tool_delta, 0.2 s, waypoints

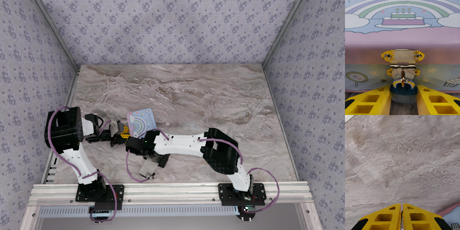R -57 899 293, 8 99 12, -88 1 48, 2. L -217 938 437, 89 38 26, 28 0 -96, 25. Camera 958, 0 86 50, 100 0 0

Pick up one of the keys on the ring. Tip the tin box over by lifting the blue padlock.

R480496492488505507498 L513499498499493501497
